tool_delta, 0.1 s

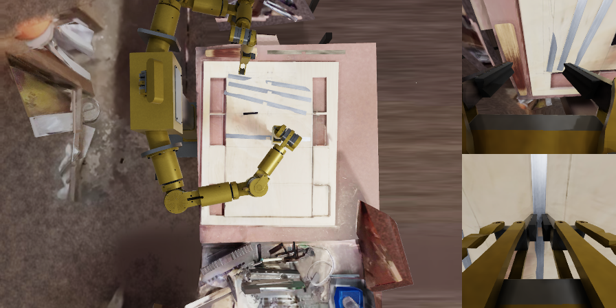R 195 1991 160, 1 100 0, -5 0 -100, 8. L 20 1889 535, -11 99 0, -9 -1 -100, 91. Camera 2025, -2 100 4, 100 2 0

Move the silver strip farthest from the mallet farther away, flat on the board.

R501499489500500500493 L500500500500500500501
